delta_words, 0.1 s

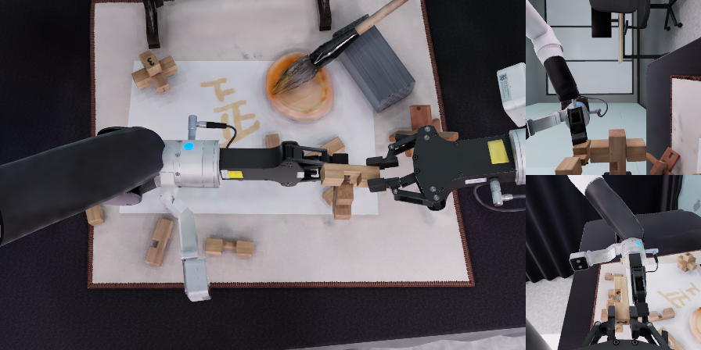R 111 669 218, -97 25 -4, -1 14 99, 17. L 68 721 245, 100 0 -2, 0 100 -1, 17. Camera 860, -2 95 31, 100 2 0

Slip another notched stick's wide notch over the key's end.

R right 1 down 7 cw 1 close 17 L right 0 tipaway 0 close 17
